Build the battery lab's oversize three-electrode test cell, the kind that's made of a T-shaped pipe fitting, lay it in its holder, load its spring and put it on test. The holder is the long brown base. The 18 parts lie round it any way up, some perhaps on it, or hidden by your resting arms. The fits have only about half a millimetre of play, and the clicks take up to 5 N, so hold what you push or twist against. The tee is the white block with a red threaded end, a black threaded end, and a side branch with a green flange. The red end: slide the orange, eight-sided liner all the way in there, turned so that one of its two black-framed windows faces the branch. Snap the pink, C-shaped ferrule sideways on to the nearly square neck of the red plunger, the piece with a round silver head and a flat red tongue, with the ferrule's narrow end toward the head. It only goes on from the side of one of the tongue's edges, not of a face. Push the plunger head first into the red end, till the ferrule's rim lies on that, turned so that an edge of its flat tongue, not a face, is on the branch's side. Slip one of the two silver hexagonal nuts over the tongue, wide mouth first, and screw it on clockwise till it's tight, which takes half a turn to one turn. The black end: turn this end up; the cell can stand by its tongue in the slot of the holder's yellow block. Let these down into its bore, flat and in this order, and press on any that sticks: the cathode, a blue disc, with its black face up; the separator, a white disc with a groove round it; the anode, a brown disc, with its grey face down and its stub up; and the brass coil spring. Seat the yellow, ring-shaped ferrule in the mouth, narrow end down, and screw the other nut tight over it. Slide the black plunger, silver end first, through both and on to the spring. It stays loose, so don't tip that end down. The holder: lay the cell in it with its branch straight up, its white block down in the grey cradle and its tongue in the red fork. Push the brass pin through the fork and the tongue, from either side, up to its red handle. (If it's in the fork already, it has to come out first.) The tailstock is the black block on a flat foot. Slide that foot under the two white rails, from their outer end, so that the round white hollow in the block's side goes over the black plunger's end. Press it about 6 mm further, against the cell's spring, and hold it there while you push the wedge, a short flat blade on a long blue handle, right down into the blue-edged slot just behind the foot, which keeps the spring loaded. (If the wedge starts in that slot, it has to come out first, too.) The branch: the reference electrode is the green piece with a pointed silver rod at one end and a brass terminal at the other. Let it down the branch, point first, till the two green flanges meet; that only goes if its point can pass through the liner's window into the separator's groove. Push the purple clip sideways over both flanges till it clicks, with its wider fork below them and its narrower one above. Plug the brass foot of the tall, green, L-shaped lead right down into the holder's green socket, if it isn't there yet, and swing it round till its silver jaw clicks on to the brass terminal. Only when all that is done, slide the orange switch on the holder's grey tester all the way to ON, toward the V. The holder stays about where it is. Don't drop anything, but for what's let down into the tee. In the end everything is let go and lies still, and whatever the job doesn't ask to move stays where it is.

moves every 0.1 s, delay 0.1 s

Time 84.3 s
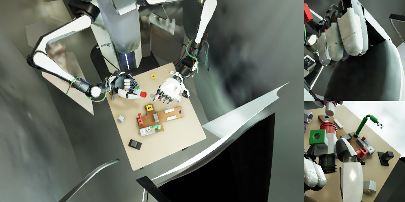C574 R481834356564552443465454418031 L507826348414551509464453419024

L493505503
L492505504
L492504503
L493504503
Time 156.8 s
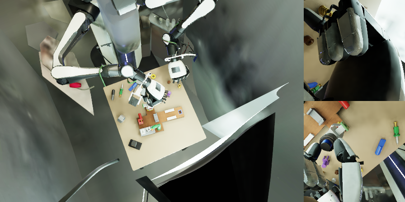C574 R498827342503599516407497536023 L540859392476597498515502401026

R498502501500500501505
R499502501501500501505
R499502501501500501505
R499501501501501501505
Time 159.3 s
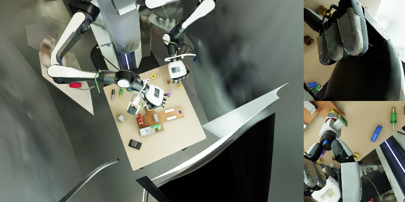C574 R498827342508591541407492535016 L540859392476597498515502401026

R498501498
R498501498
R498501497
R499500497
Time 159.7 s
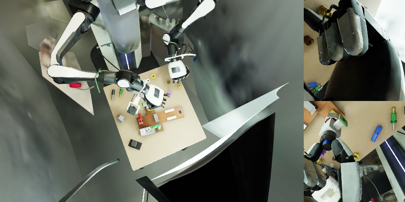C574 R498827342508591541407492535016 L540859392476597498515502401026

R499501498
hold
R499500499500500500518
R499500499500500500518
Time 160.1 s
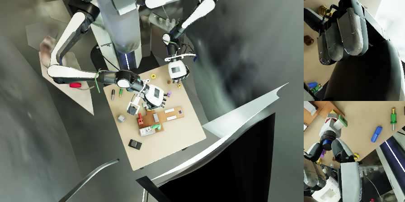C574 R498827342508591540407492535016 L540859392476597498515502401026

R499500500500500500511
R499501500500500500509
R499501500500500500507
R499501500500500501506
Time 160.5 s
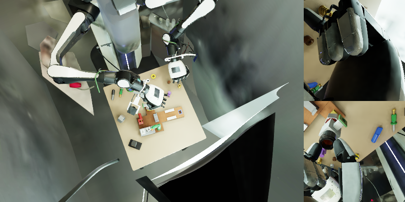C574 R498827342508591540407493535022 L540859392476597498515502401026

R499501500500500501505
R499501500500500501505
R499501500500500501505
R499501500501501500505
R499501500501501500505
R498501500500500501505
R499501500500500501505
R499486501499499499505 L494504496
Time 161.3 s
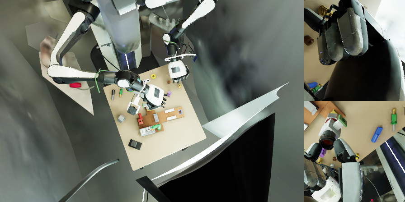C574 R498827342508591540407493535022 L540859392476597498515502401026

R498472501498499498505 L488508493
R499474501495495491505 L484509493
R501480499490491484505 L484508496
R495490500489490483505 L491505498
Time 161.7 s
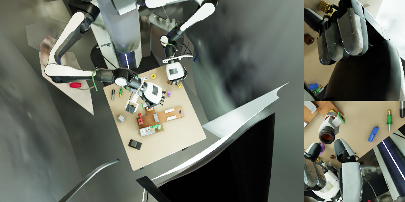C574 R497822343509592537405497531023 L537861390477597498515501401026

R489497500489491485505 L496503499
R487498501489491485500
R487498501488490486500
R486499502488489487500
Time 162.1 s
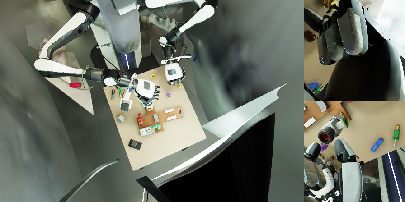C574 R493823344522594526403518517024 L535862390476597498515502401026

R486499503488489488500
R486499503489489488500
R486499503489488488500
R485499502488487488500
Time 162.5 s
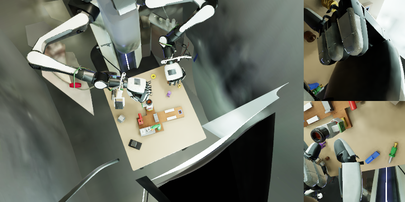C574 R488824346532594516405532497024 L535862390476597498515502401026

R485499501489488489500
R490498499493492493500
R493497501494492493500
R496496502494490492500
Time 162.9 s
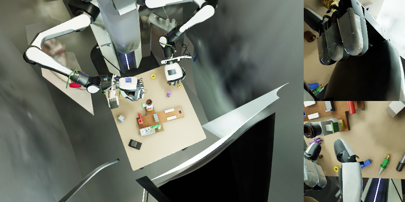C574 R482826347539592510411540480024 L535862390476597498515502401027

R495497503494490492500
R498497501496494494500
R498497502497494494500
R499495504496492492500
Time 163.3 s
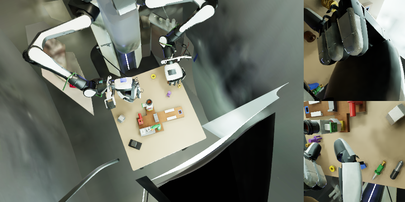C574 R479827347544589508416544470024 L535862390476597498515502401027

R497496503496491492500
R497497503496492493500
R500496502497495495500
R503495502499497496500
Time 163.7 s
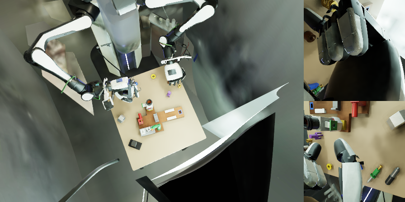C574 R477828347549587508421548461024 L535862390476597498515502401027

R504493502500498497500
R504493502499498497500
R504492501499498497500
R504492501499499497500
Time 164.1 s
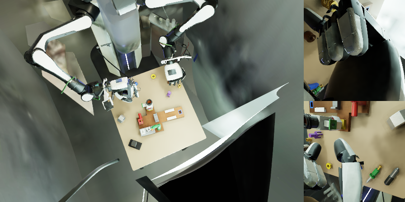C574 R477828348549587509422548460024 L535862390476597498515502401027

R503494501
R502497501
R501498501
hold
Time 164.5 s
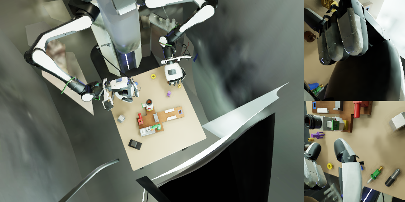C574 R478827347551586508423549459024 L535862390476597498515502401027

hold
hold
L500500500499500500479
L500500500499500500479
L500500501500500500488
